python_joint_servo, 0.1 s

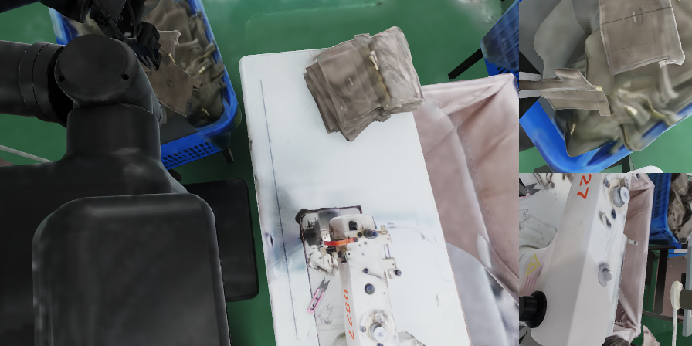R joints 54 -9 -42 -159 -23 47 30, 260 -328 215, 80 21 -57, 27 -96 1, 107. L joints 94 10 72 -131 141 54 53, -62 478 174, 0 0 -100, 93 -36 0, 9. Camera 161 40 834, 2 18 -98, 99 -11 0
right.servo_j([0.940, -0.149, -0.727, -2.780, -0.405, 0.828, 0.529])
right.gripper.move(0.107)
left.servo_j([1.633, 0.175, 1.260, -2.281, 2.452, 0.943, 0.922])
left.gripper.move(0.009)

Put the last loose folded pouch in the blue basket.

left.servo_j([1.609, 0.123, 1.205, -2.142, 2.272, 1.020, 0.752])
left.gripper.move(0.000)
